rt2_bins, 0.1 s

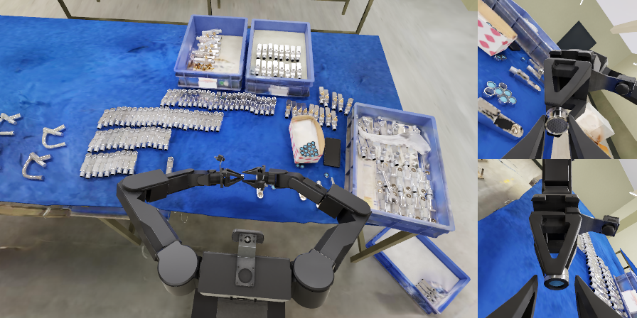R 432 20 168, 8 98 -18, 70 7 71, 38. L 428 39 167, 10 -100 0, -70 -7 71, 23. Camera -111 19 1220, 52 3 -86, 7 -100 1

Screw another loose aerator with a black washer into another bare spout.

0 130 115 127 123 134 123 158 126 132 130 128 128 127 217
